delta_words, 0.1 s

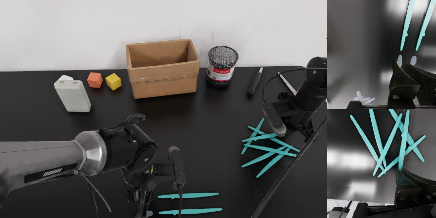R 322 570 359, 0 100 0, -19 0 98, 6. L -51 569 192, 0 100 0, 10 0 -99, 18. Camera 593, -1 79 61, 100 1 0

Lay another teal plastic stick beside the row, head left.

R left 12 up 28 near 6 cw 3 close 6 L left 28 up 21 away 10 ccw 12 open 40
